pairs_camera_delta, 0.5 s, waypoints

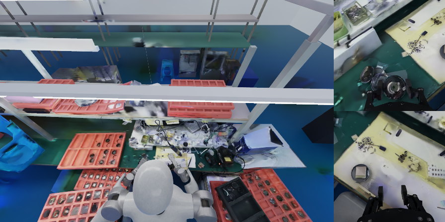R 36 492 1185, -35 4 94, 83 -45 33, 34. L -203 485 1200, 36 -17 92, 81 55 -21, 44. Camera 1276, -1 -65 -76

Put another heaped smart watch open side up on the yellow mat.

R: position x=+142 y=+12 z=-14 rotation rx=+1.7 ry=+2.2 rz=-3.9 grip=+1 | L: position x=+141 y=+6 z=-11 rotation rx=-14.7 ry=+10.8 rz=+20.3 grip=-11
